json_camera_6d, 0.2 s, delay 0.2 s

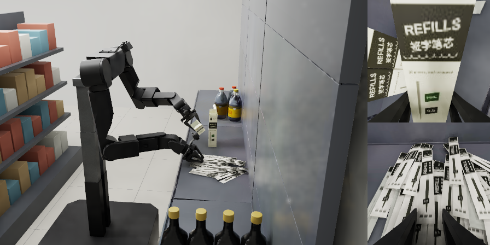R 89 184 1861, 85 52 9, -12 35 -93, 36. L 78 27 2101, 61 78 -14, -78 62 2, 46. Camera 840, 0 -94 -34
{"right": {"position": [0.089, 0.184, 1.861], "rotation": [0.514, -0.779, -0.358, -0.119, 0.349, -0.930], "gripper": 0.036}, "left": {"position": [0.078, 0.027, 2.101], "rotation": [-0.097, -0.097, -0.991, -0.785, 0.620, 0.016], "gripper": 0.046}}

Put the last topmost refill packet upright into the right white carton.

{"right": {"position": [0.089, 0.183, 1.860], "rotation": [0.511, -0.781, -0.359, -0.119, 0.349, -0.930], "gripper": 0.019}, "left": {"position": [0.078, 0.027, 2.100], "rotation": [-0.097, -0.097, -0.991, -0.784, 0.620, 0.016], "gripper": 0.042}}
